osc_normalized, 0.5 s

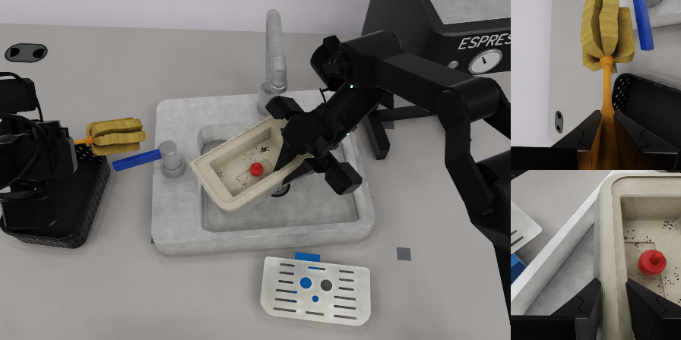R 358 -37 105, -36 59 -72, 79 60 10, 21. L 330 299 209, 70 -6 -71, -71 -9 -69, 12. Camera -4 -6 710, 52 2 -85, 4 -100 0

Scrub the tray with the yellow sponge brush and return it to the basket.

[0.016, -0.040, -0.006, -0.019, 0.029, -0.070, 1.00, -0.099, 0.263, -0.149, -0.390, 0.138, 0.431, 1.00]
